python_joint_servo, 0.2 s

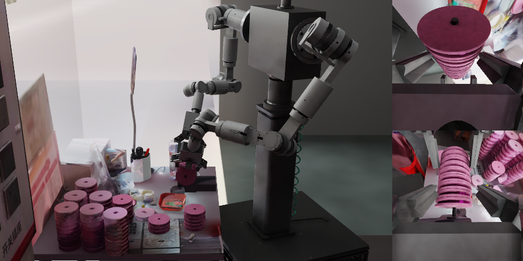R joints 90 -93 -95 -101 28 63 -52, 328 -109 212, 38 54 -75, 91 -38 19, 72. L joints 54 94 -46 -66 -58 57 -113, 353 -43 190, -12 -68 -72, 91 -37 20, 74. Camera 949 1670 1020, -33 -88 -34, -94 35 0
right.servo_j([1.572, -1.614, -1.651, -1.769, 0.492, 1.100, -0.911])
right.gripper.move(0.072)
left.servo_j([0.947, 1.637, -0.806, -1.158, -1.012, 0.988, -1.973])
left.gripper.move(0.074)

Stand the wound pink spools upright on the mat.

right.servo_j([1.574, -1.611, -1.654, -1.749, 0.503, 1.080, -0.920])
right.gripper.move(0.074)
left.servo_j([0.938, 1.632, -0.793, -1.147, -1.032, 0.979, -1.970])
left.gripper.move(0.068)
